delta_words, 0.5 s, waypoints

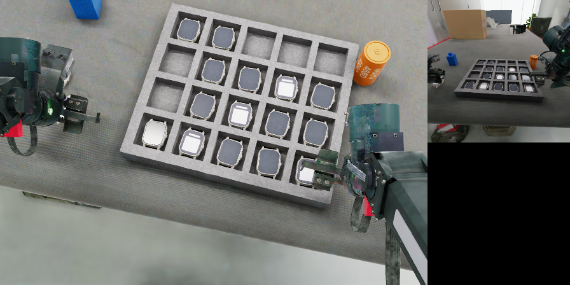R 220 753 220, 8 96 29, -97 0 26, 52. L -256 759 342, 10 93 36, -97 1 24, 38. Camera 803, 0 94 35, 100 0 0

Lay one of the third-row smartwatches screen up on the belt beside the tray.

R down 5 away 2 tipaway 0 close 1 L left 1 down 24 tipaway 1 open 14
